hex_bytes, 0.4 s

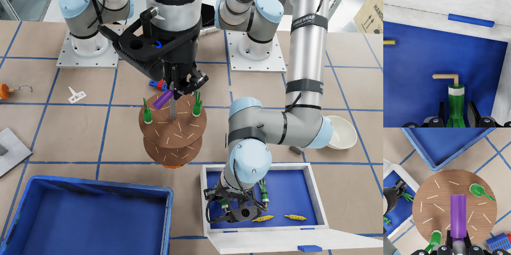R -11 404 318, -1 100 0, -77 0 64, 15. L 139 745 190, 0 100 0, -98 0 -20, 30. Camera 813, 5 86 50, 100 -6 0

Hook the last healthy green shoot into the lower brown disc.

8097F880380D7F0BA0FFF800800805800800800B26
